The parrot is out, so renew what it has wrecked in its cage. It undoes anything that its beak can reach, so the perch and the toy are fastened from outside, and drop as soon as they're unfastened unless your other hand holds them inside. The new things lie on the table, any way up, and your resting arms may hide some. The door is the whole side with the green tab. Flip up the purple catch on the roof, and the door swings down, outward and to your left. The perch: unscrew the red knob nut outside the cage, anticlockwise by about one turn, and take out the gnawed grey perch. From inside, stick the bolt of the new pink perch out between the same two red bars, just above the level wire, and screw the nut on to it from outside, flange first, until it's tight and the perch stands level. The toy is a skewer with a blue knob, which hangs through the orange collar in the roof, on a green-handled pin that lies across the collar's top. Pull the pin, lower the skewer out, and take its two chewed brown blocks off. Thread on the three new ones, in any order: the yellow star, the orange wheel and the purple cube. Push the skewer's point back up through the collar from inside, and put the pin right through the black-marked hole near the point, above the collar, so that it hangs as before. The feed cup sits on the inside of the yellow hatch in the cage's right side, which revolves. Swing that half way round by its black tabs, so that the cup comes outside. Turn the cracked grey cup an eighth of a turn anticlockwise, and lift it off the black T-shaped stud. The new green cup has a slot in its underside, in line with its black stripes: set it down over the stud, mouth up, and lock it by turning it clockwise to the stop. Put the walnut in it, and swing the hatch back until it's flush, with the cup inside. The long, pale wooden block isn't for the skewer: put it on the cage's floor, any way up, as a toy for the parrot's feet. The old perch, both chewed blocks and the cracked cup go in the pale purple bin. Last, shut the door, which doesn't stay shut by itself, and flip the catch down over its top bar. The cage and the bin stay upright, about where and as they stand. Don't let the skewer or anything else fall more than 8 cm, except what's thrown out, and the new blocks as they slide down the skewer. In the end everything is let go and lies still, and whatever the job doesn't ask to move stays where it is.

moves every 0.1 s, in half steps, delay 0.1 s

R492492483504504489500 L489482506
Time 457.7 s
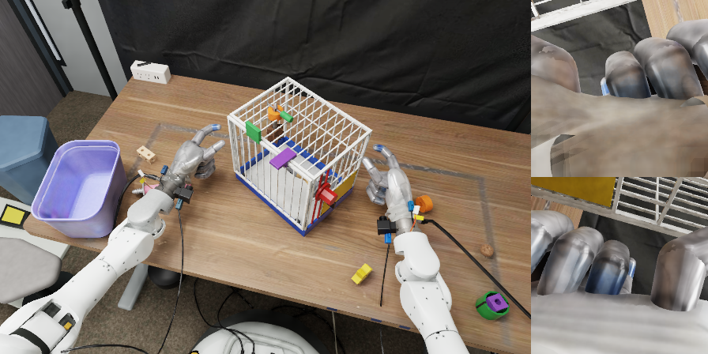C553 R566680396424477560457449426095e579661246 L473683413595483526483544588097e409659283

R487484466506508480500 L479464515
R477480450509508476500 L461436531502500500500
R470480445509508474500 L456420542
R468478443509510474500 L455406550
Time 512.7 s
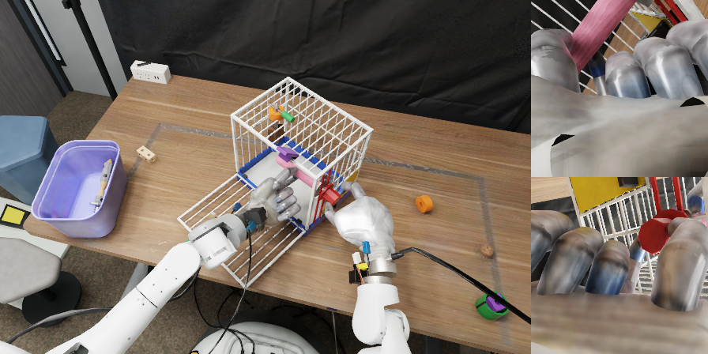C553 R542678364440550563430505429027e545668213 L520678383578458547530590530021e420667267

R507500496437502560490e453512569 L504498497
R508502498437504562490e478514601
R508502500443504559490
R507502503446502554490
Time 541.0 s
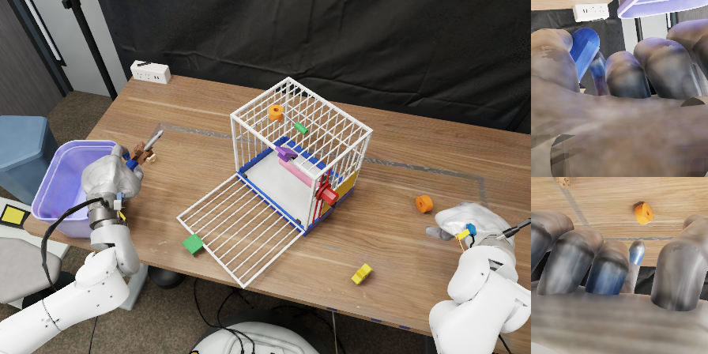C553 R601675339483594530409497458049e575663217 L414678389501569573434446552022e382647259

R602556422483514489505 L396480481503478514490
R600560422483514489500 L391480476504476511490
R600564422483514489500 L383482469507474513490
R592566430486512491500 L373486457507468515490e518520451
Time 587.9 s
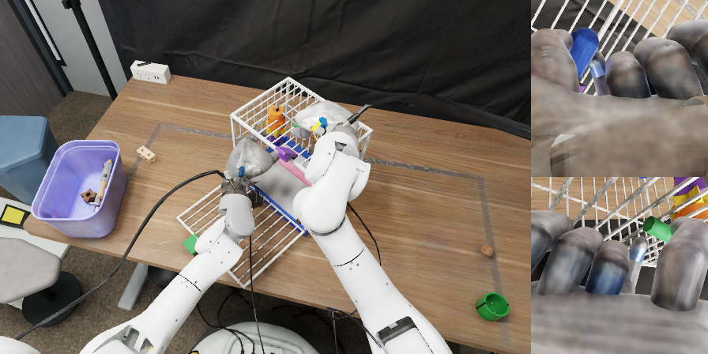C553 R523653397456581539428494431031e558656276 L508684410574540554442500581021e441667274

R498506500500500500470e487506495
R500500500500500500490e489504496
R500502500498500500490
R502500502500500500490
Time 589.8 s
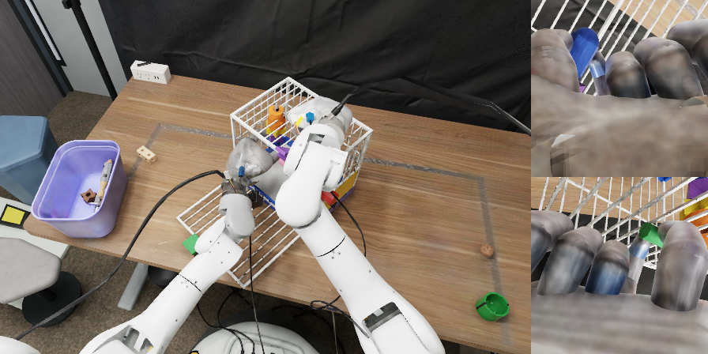C553 R524652397475589537425506434011e554652281 L508684410574540554442500581021e441667274

R492494500495500487490
R492496500496500493490e480500504
R492498500e483506495
hold
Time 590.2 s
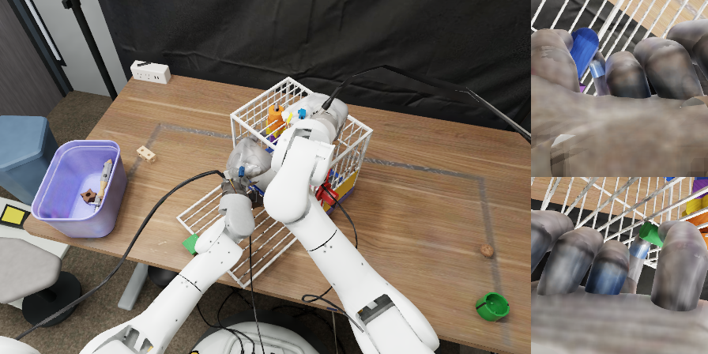C553 R522651397480591535426509434011e552651283 L508684410574540554442500581021e441667274

hold
hold
hold
R497500505
R493500508
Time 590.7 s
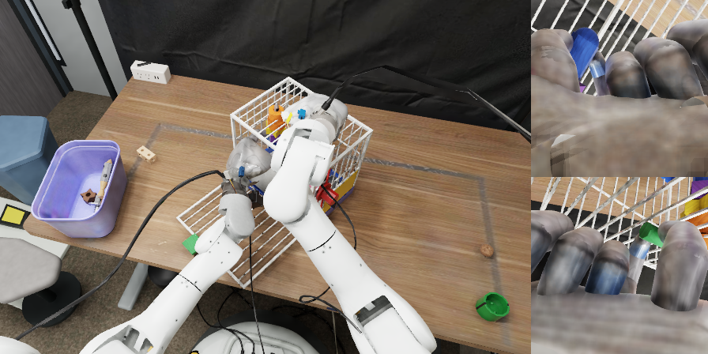C553 R522651397480591535425509434011e550651283 L508684410574540554442500581021e441667274

R490500510
R488500511e475502497
R488500511e473504496
R488502509
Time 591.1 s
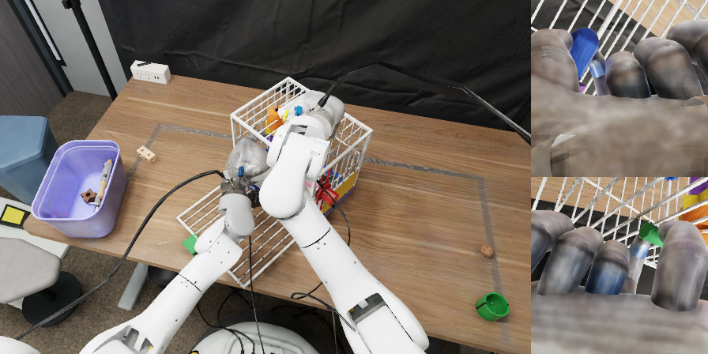C553 R521651399480591535425509434011e548651283 L508684410574540554441500581021e441667274

R489502504
R490502500
R492500500
R492500500
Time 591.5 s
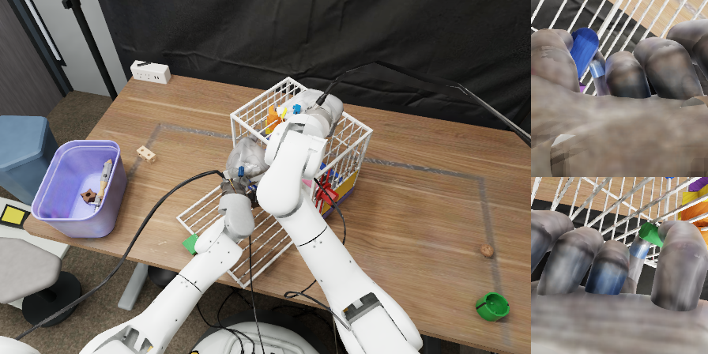C553 R520651400480591535425509434011e546651283 L508684410574540554441500581021e441667274

R492502500
R493500497
R493500497
R494500499
R494500499
R496500499
R496500499
hold
R505500493
R511500485
R517502484
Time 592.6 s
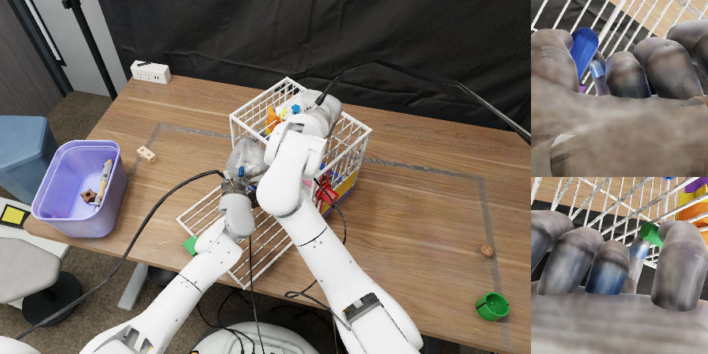C553 R520650399480591535426509434011e546652283 L508684410574540554441500581021e441667274

R516502487e494518479
R515500493e490514484
R516500499
R519500502
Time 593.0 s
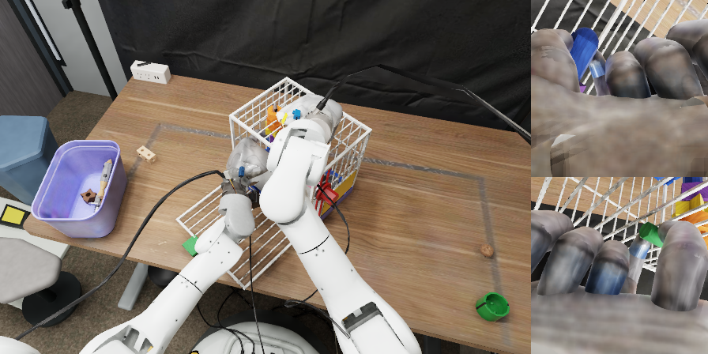C553 R520651396479592534427508433011e546654281 L508684410575540554442500581021e441667274

R517500503
R517500505
R517498505
R513498503
R509500502
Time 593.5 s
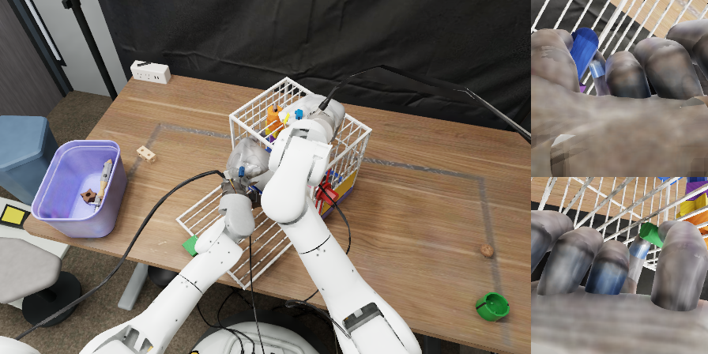C553 R521651397479592535426508434011e546654280 L508684410575540554442500581021e441667274

R504500501
hold
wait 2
R500498498
R498496498
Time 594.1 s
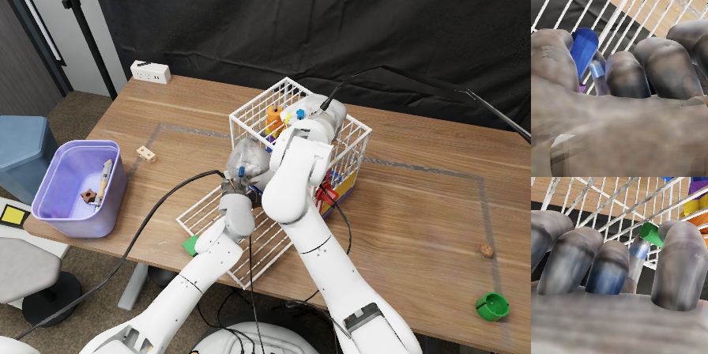C553 R522651397480591535425509434011e546654280 L508684410574540554442500581021e441667274

R495498497
R493498495e479508488
R493498495e479508488
R495502497
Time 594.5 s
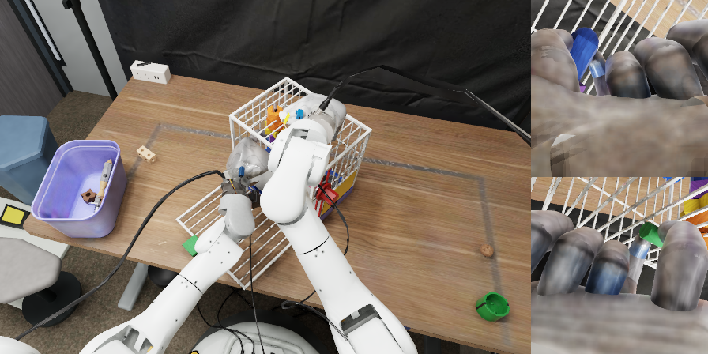C553 R521651396480592535425509434011e544654280 L508684410574540554442500581021e441667274

hold
hold
hold
R495498503
R491498506
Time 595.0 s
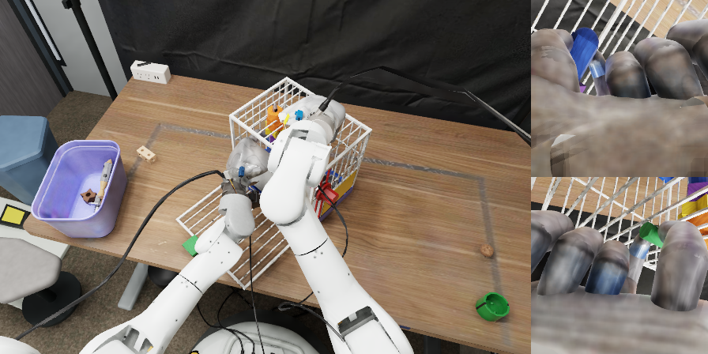C553 R521651396480591535425509434011e543655279 L508684410574540554442500581021e441667274

R495500505
R499498504e491502496
Re491502496
hold
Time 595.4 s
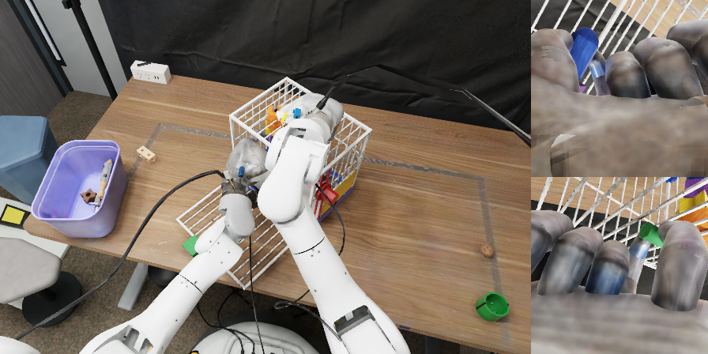C553 R520650397480591535426509434011e542654279 L508684410574540554442500581021e441667274

hold
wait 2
R498500498
R498502498
hold
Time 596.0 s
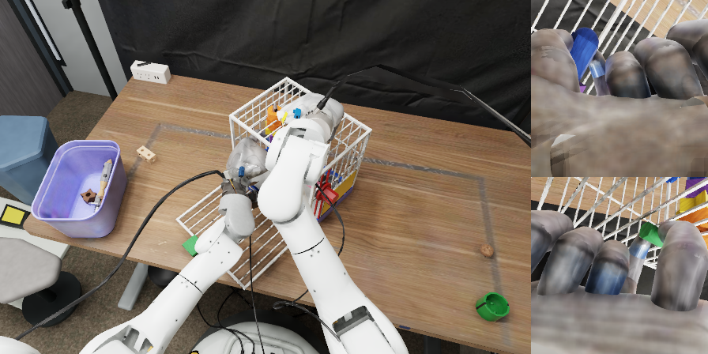C553 R520651397480591535425509434011e541654279 L508684410574540554442500581021e441667274

hold
R495500503
R491500506
R491498508e481500498
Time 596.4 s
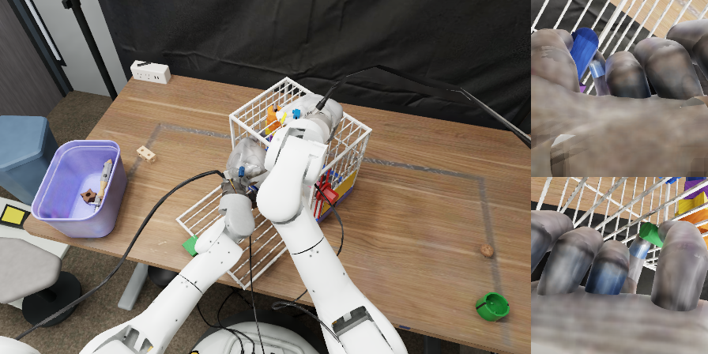C553 R520651397480591535425509434011e540654279 L508684410574540554442500581021e441667274

R491498508e481500498
R496502503
hold
hold
